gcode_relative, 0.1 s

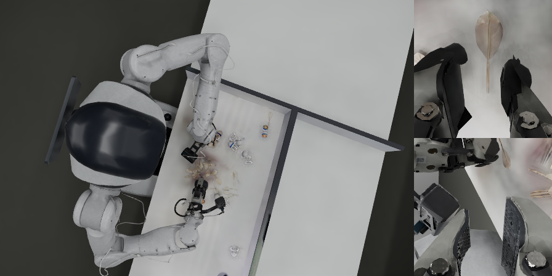R 285 -77 119, -5 92 -39, 20 -37 -91, 21. L 227 102 31, -3 -7 -100, -93 38 0, 22. Camera 298 -16 1462, -3 9 -100, 96 27 0

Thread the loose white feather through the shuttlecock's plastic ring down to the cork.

T1 G91 G1 X0.0 Y0.0 Z0.0 A0.0 B0.0 C0.0 S20.7
T2 G91 G1 X0.6 Y0.2 Z-1.0 A0.0 B0.0 C0.0 S20.9
